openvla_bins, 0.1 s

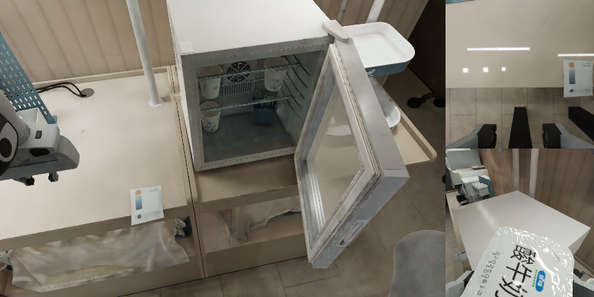R 294 -368 632, -72 16 68, 39 -71 58, 57. L -419 70 688, 0 62 78, 98 -16 13, 39. Camera 833, 0 -62 -78

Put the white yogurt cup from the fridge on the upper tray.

135 124 135 128 130 129 174 128 128 128 128 128 128 130
